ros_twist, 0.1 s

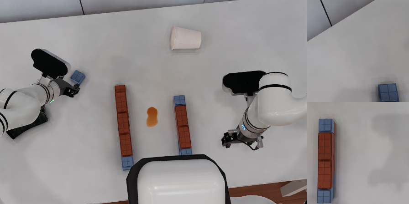R 231 -207 153, 0 0 -100, 1 -100 0, 46. L 496 225 49, 49 -22 -84, -60 -79 -15, 47. Camera -11 40 1162, 35 -5 -94, -13 -99 0

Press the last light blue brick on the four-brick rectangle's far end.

right_twist: {linear: {x: 0.000, y: 0.000, z: 0.000}, angular: {x: 0.00, y: 0.00, z: 0.00}}
right_gripper: {position: 0.047}
left_twist: {linear: {x: 0.003, y: -0.011, z: 0.001}, angular: {x: 0.00, y: 0.00, z: 0.00}}
left_gripper: {position: 0.047}
